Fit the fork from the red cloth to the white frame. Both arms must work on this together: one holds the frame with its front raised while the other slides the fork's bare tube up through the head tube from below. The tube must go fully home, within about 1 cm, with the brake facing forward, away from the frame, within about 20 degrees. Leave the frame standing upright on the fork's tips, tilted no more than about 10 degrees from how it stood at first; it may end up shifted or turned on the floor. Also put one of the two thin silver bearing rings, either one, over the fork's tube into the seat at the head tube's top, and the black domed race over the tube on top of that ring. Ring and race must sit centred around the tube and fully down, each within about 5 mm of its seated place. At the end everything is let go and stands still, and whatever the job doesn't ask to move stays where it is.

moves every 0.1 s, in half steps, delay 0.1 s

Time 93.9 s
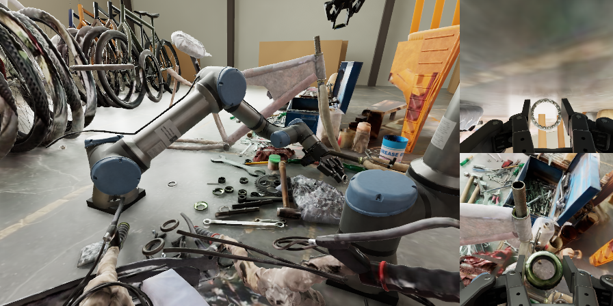C522 R604470503521572566597476496044 L617614458550555434579501561037

hold
hold
L500500500502500499516
L500500500502500499516
L500500500500500500516
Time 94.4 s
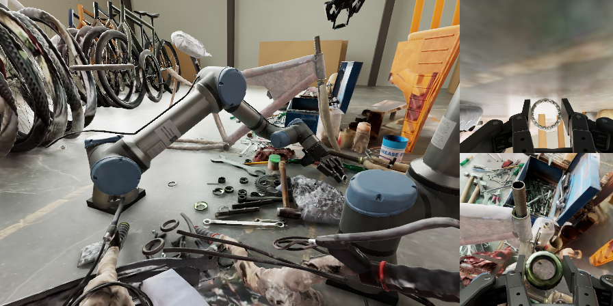C522 R604470503521572566597476496044 L617615458550555434579501561038

L499498498500500500512
hold
hold
hold
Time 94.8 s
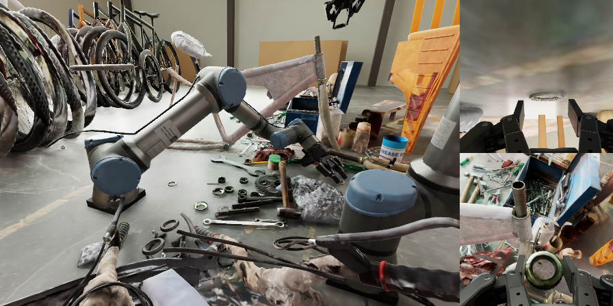C522 R604470503521572566597476496044 L617615458550556434579501561052

hold
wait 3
L500496500
L500490500
L500474500497496508500
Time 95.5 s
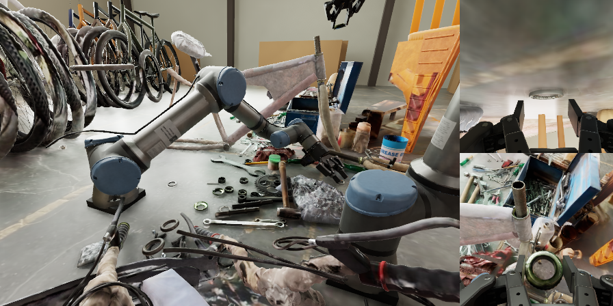C522 R604470503521572566597476496044 L617614458551556434579500561052

L500462500494490513500
L500452500486478529500
L500450500479468538500
L500458500467456554500
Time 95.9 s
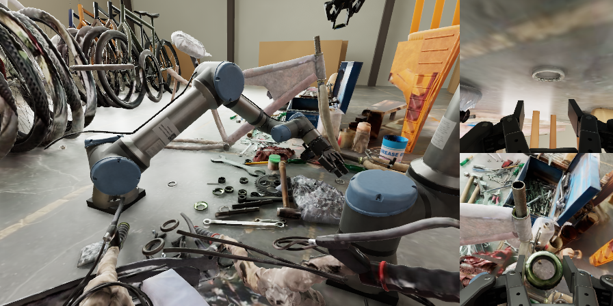C522 R604470503521572566597476496044 L617608458550558435573513567052

L501466502463448559500
L501478502455436571500
L501480502453430578500
L501488502449420584500
